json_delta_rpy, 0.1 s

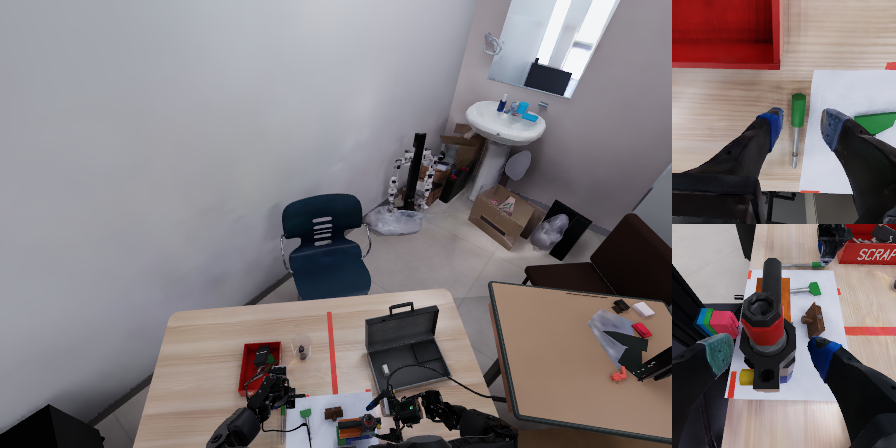R 168 -85 147, -3 88 -47, 100 2 -2, 61. L 267 189 30, 3 0 -100, -1 -100 0, 32. Camera -103 26 1256, 70 -5 -71, -8 -100 -1

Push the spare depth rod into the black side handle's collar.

{"right": {"grip": 0.66}, "left": {"position": {"x": 0.2, "y": 0.4, "z": -2.8}}}
